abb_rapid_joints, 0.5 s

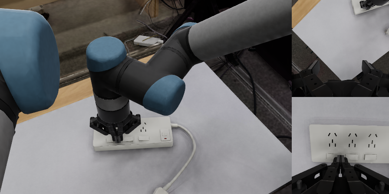R joints -151 -71 114 -133 -90 54, 389 65 50, -1 0 -100, -41 -91 1, 1. L joints -205 -117 115 -90 -91 17, 333 303 321, 4 -3 -100, -66 -75 0, 85. Camera -23 200 717, 57 -30 -77, -47 -88 0
T_ROB_R: MoveAbsJ [-150.5,-70.5,114.2,-133.3,-90.0,53.6], vmax, fine, tool0;
T_ROB_R: g_MoveTo 1.0;
T_ROB_L: MoveAbsJ [-204.5,-117.5,115.0,-90.1,-90.5,16.9], vmax, fine, tool0;
T_ROB_L: g_MoveTo 85.0;

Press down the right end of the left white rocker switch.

T_ROB_R: MoveAbsJ [-150.5,-69.9,114.4,-134.5,-89.9,53.6], vmax, fine, tool0;
T_ROB_R: g_MoveTo 0.0;
